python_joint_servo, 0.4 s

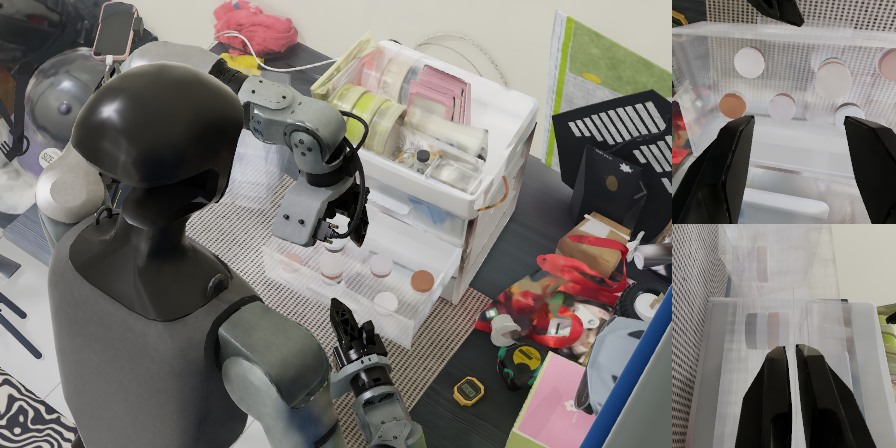R joints -1 -32 15 3 -86 -39 -35, 204 -58 107, 53 85 -1, 1 0 100, 4. L joints -110 37 -83 -4 -8 -4 -76, 244 -30 201, 2 -17 -99, -12 98 -17, 47. Camera -275 -425 1093, 47 37 -80, 61 -79 0
right.servo_j([-0.026, -0.554, 0.260, 0.057, -1.502, -0.680, -0.614])
right.gripper.move(0.004)
left.servo_j([-1.927, 0.640, -1.453, -0.070, -0.146, -0.073, -1.329])
left.gripper.move(0.047)

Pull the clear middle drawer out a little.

right.servo_j([0.048, -0.567, 0.260, 0.002, -1.527, -0.659, -0.638])
right.gripper.move(0.000)
left.gripper.move(0.046)
